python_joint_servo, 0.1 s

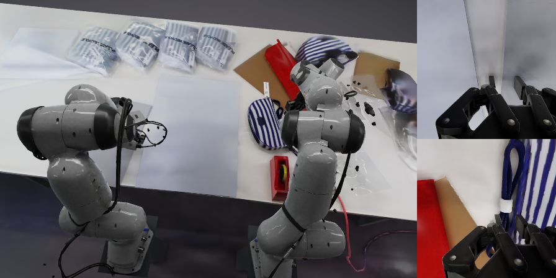R joints 4 40 -21 -92 31 116 -52, 639 -392 76, -11 29 -95, -33 89 31, 32. L joints -1 14 9 -151 -9 164 23, 419 376 13, 0 0 -100, 13 99 0, 39. Camera -105 -14 1126, 47 2 -88, 9 -100 2
right.servo_j([0.071, 0.701, -0.367, -1.605, 0.549, 2.017, -0.916])
right.gripper.move(0.032)
left.servo_j([-0.014, 0.239, 0.166, -2.628, -0.154, 2.859, 0.406])
left.gripper.move(0.039)

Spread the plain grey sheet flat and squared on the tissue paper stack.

left.servo_j([-0.018, 0.212, 0.175, -2.638, -0.139, 2.845, 0.396])
left.gripper.move(0.000)
